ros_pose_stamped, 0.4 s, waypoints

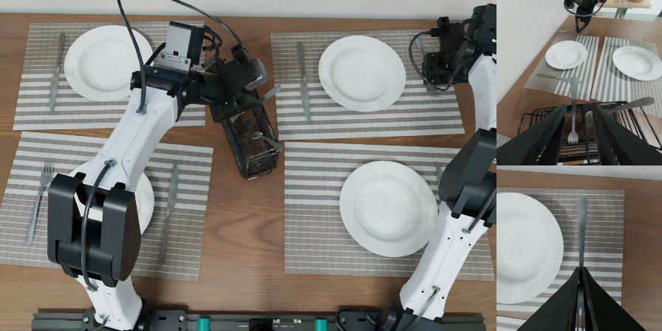R 556 -382 83, 44 3 -89, 7 -100 0, 5. L 431 26 186, 24 -77 -59, -96 -27 -3, 37. Camera 28 50 907, 34 -2 -94, 1 -100 2
right_pose: {position: {x: 0.5562, y: -0.3819, z: 0.0833}, orientation: {x: -0.973, y: -0.035, z: -0.229, w: 0.010}}
right_gripper: {position: 0.0050}
left_pose: {position: {x: 0.4307, y: 0.0257, z: 0.1861}, orientation: {x: 0.706, y: -0.545, z: 0.370, w: 0.262}}
left_gripper: {position: 0.0371}

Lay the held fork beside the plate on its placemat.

right_pose: {position: {x: 0.5532, y: -0.3863, z: 0.0738}, orientation: {x: -0.975, y: -0.033, z: -0.218, w: 0.010}}
right_gripper: {position: 0.0000}
left_pose: {position: {x: 0.4366, y: 0.0373, z: 0.2043}, orientation: {x: 0.704, y: -0.542, z: 0.393, w: 0.236}}
left_gripper: {position: 0.0382}
